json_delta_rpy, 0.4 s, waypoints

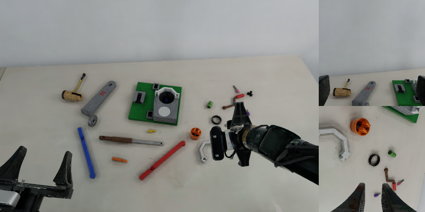R 275 -189 170, 59 6 -81, 80 6 59, 21. L 184 271 267, 99 -16 5, -16 -99 -3, 100. Camera -2 27 714, 56 -3 -83, -5 -100 0

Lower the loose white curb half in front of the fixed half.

{"right": {"position": {"x": 11.2, "y": 29.6, "z": -38.2}, "rotation": {"roll": -21.2, "pitch": 11.7, "yaw": 14.9}, "grip": 0.20}}
